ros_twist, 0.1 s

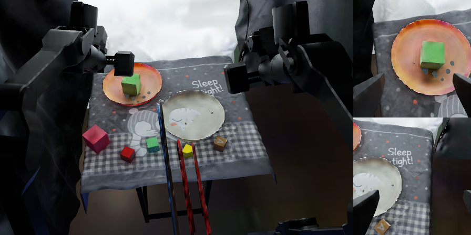R 356 -230 241, 69 4 -72, 13 -99 6, 86. L 501 145 167, 61 -12 -78, -19 -98 0, 70. Camera -128 -1 710, 62 -5 -78, -9 -100 -1

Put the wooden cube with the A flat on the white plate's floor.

right_twist: {linear: {x: -0.068, y: 0.158, z: -0.379}, angular: {x: -0.42, y: 1.03, z: 1.21}}
right_gripper: {position: 0.086}
left_twist: {linear: {x: 0.000, y: 0.000, z: 0.000}, angular: {x: 0.00, y: 0.00, z: 0.00}}
left_gripper: {position: 0.069}
